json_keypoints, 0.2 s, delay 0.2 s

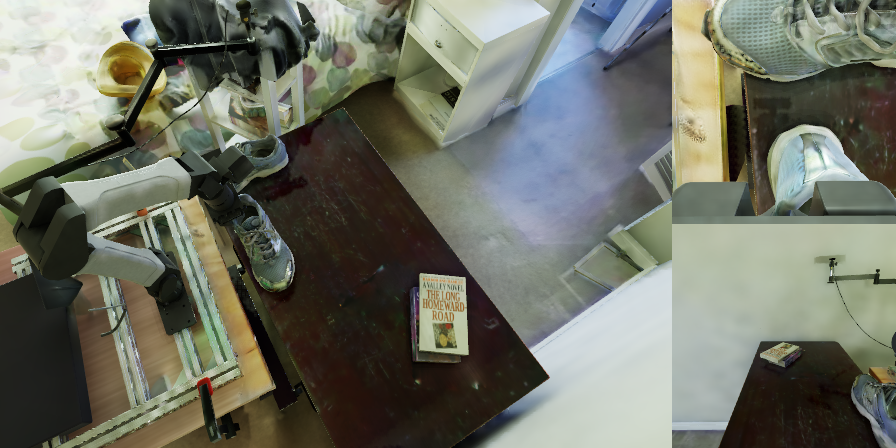R 205 76 74, 7 29 -96, 100 -1 6, 9. Camera 234 -416 932, 20 40 -90, 90 -44 0
{"arm": {"points": [197.2, 41.3, 189.0, 190.5, 75.8, 73.4, 219.6, 75.5, 75.3]}}

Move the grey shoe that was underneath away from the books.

{"arm": {"points": [197.7, 42.7, 186.2, 178.4, 78.1, 70.0, 232.6, 77.8, 73.6]}}
